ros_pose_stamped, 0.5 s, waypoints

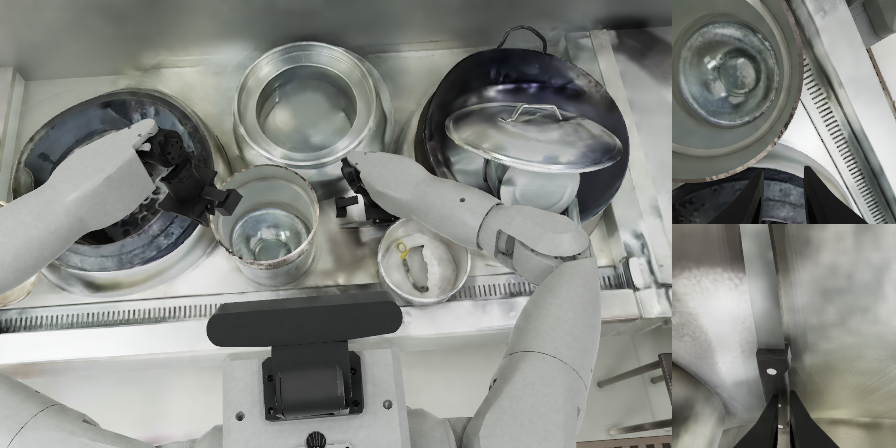R 574 -176 24, -12 -32 -94, 99 2 -13, 7. L 480 197 300, -20 -18 -96, -87 49 9, 24. Camera 12 -23 1336, 39 -2 -92, -8 -100 -1
right_pose: {position: {x: 0.5740, y: -0.1761, z: 0.0242}, orientation: {x: 0.682, y: 0.710, z: -0.159, w: 0.067}}
right_gripper: {position: 0.0069}
left_pose: {position: {x: 0.4798, y: 0.1968, z: 0.2996}, orientation: {x: 0.506, y: -0.852, z: 0.027, w: 0.132}}
left_gripper: {position: 0.0244}

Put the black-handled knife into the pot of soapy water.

right_pose: {position: {x: 0.5734, y: -0.1763, z: 0.0221}, orientation: {x: 0.682, y: 0.712, z: -0.158, w: 0.060}}
right_gripper: {position: 0.0000}
left_pose: {position: {x: 0.4794, y: 0.1963, z: 0.2995}, orientation: {x: 0.505, y: -0.852, z: 0.028, w: 0.133}}
left_gripper: {position: 0.0261}
